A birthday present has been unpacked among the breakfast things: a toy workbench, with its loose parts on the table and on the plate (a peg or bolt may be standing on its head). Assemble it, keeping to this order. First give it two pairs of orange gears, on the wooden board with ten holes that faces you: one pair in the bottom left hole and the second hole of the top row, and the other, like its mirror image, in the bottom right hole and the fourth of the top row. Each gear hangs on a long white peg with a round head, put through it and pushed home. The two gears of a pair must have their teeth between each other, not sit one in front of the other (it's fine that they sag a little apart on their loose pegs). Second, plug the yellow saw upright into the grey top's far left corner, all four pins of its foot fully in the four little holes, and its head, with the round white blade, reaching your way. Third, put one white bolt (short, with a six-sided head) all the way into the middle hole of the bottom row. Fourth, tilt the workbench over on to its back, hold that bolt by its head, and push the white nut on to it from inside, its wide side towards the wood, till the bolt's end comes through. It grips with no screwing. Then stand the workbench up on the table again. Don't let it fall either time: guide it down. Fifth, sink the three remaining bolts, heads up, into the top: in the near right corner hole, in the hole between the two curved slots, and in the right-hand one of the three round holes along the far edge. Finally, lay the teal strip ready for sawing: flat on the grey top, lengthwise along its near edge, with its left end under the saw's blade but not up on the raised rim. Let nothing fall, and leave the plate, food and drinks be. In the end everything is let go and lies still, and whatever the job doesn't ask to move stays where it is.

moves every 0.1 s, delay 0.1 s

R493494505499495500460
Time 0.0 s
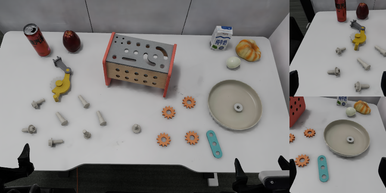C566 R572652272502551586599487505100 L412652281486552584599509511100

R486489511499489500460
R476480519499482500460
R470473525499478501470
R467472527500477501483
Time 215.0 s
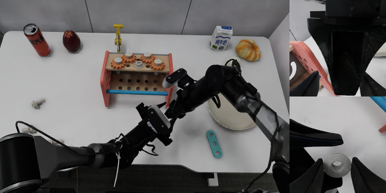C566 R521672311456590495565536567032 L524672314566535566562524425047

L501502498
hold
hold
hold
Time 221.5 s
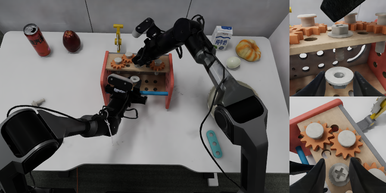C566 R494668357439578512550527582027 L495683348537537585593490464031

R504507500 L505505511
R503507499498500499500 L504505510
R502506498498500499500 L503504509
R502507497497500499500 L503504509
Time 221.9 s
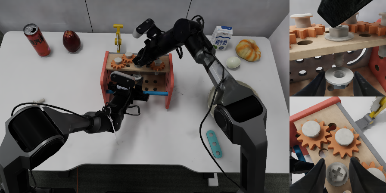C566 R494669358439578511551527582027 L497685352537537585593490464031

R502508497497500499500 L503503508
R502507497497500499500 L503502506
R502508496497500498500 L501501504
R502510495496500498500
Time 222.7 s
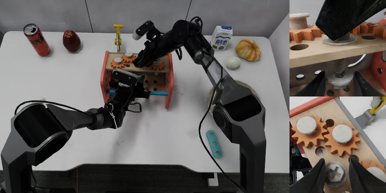C566 R495672357440579510551528581027 L498686354537537585593490464031

R501505495497500499500
R501505495497500499500
R501505495497500499500
R501504495
R501504496
R500503498
R500500500
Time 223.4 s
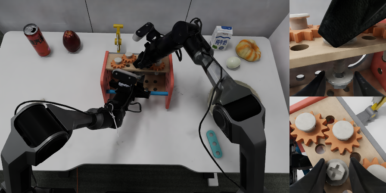C566 R495673357441580509551530581027 L498686354537537585593490464031

R500499500500500500474
R500499500500499500474
R501500501500500500482
R501500502500500500482
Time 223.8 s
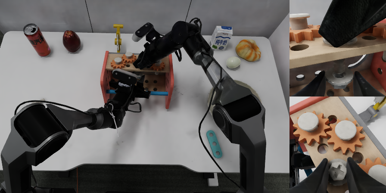C566 R494673356440580508551530581020 L498686354537537585593490464031

R501500502500500500482
hold
hold
hold
hold
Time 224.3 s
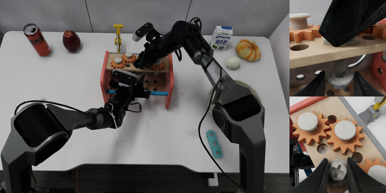C566 R495673356440580507551530581020 L498686354537537585593490464031

R500504499
R500508498
R500511497
R500510496
R500513495
R500516494
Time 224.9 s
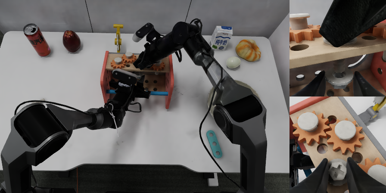C566 R495673356440579509551529581020 L498686354537537585593490464031

R500518493
R500521493497499499490
R500521493497499498490
R500520493496499498490
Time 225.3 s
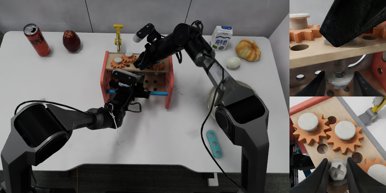C566 R495673356439578511551529581020 L498686354537537585593490464031

R500520493496498497490
R500520493496498497490
R500520493496498497490
R500520493497499498490
R499520494497499498490
R500520493496498497490
R500520493496498497490
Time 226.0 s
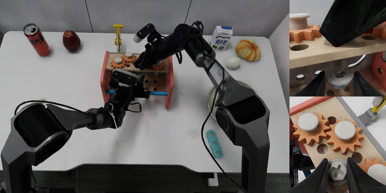C566 R495673356439578511551529581020 L498686354537537585593490464031

R500520493496498497490
R500520494496499497490 L500497501501499499490
R499520494496499497490 L500494501
R499520494496499498490 L500494502
R499520494496499498490 L500492503502499498490
R500520493496498497490 L500490503502499498490
R500520493496498497490 L499490502
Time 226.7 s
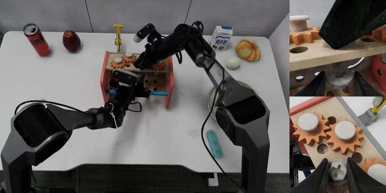C566 R495673356439578511551529581020 L498686355537537585593490464031

R500520493496498497490 L499488503502499498490
R499520494496499497490 L499486504503499498490
R499520494496499497490 L499487503503499498490
R499520494496499498490 L500487503503499498490
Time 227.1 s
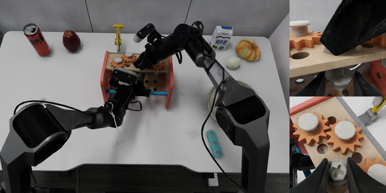C566 R495673356439578511551529581020 L498684355537536586593489464031

R500519494496499498490 L500485504503499497490
R500520493496498497490 L500485504503499497490
R500520493496498497490 L500485504503499498490
R500520493496498497490 L500486504503499498490
R499520494496498497490 L500486504503499498490
R499520494496498497490 L500486504503499498490
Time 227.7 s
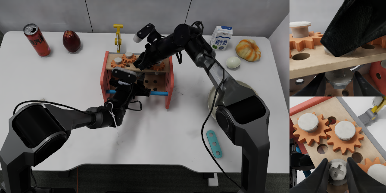C566 R495673356439578511551529581020 L498684355537536585593489464031

R499520494496499498490 L500486504503499498490
R500519494497499498490 L500486504503499498490
R500520494497499497490 L500487503504499498490
R500520493496498497490 L500491502503499499490
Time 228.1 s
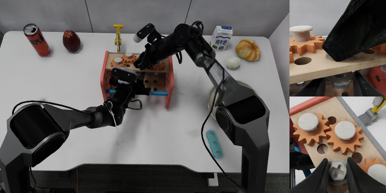C566 R495673356438578511551529581020 L498681356537534586593487465031

R500520493496498497490
R500520492496498497490
R500520493496499497490 L500500500501500500514
R499520493496499497490 L500500500501500500512
R500520493496498497490 L500500500501500500509
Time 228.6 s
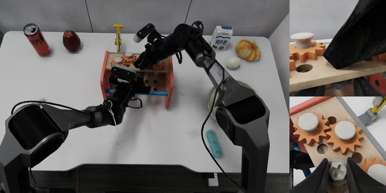C566 R495673356438578511551529581020 L499680356538533586593487465042

R501519494496499497490 L498500501
R501519494496499497490
R500519494497499498490
R500519494496499498490 L497503497
R501519494496499497490 L496505493
R501519493496498497490 L493502483
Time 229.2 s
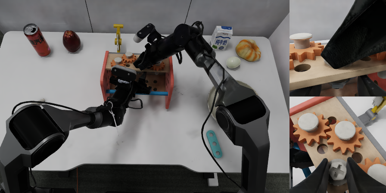C566 R495673356438578511551529581019 L498680356537532587593487465042

R500519494496499497490 L492500472
R501512497498500499490 L491498462497501501500
R501505500500500500490 L491497456496502501500
R501504500 L493501462495502501500
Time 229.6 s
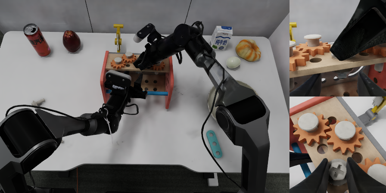C566 R495673356438578511551529581019 L494675348536528589593488466042

R501506499500500499514 L493500462493502503500
R501506499500500499507 L493499459490501505500
R501506499 L494500459489501506500
R500495500502500501500 L484504465486499506500
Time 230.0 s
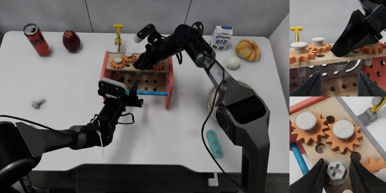C566 R495673356439578512552529581026 L490668338535529589594489467042

R500487503504500502500 L473507471484497506500
R500480505505500502500 L466507474483496506500
R496473498508501504500 L463509481482494505500
R493465492510502506500 L462512487482492505500
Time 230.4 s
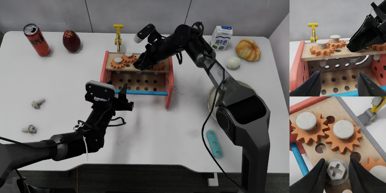C566 R495673356439578512551528581026 L479663333525538589597490477042

R490461489512503507500 L465514491483492504500
R483455488517506511500 L476515502483493505486
R478452485520508514500 L487514513483494505486
R481446485521510516500 L500512511487498502493
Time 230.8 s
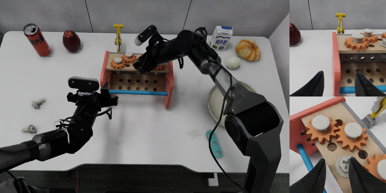C566 R493666351436573524554520582026 L466663337509550586600495493029

R486440487521510517500 L508513503491502500500
R491444491517509515500 L513515496493505498500
R496443491516510514500 L515514495494506498500
R500443488515511514500 L516513495495506498500
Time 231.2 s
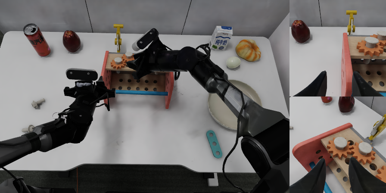C566 R490654347431559542559513579026 L464664339504554584600497497028

R502446488514510514500 L516512495495506497500
R506444487513512515500 L513510496496505497500
R511444486512515516500 L509507497497504498500
R510452488510513514500 L505504498
